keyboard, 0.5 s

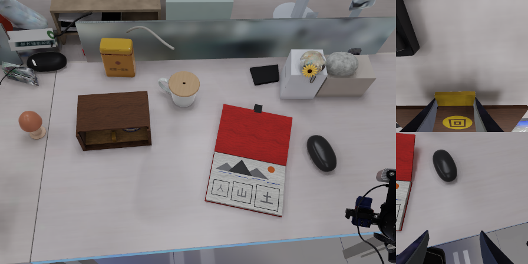R 430 696 232, 10 77 64, 99 0 -15, 59. L -522 814 260, 1 98 -18, 100 0 2, 44. Camera 865, 6 86 50, 100 -7 0

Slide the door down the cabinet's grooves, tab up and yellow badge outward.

L> d1 r1 x44
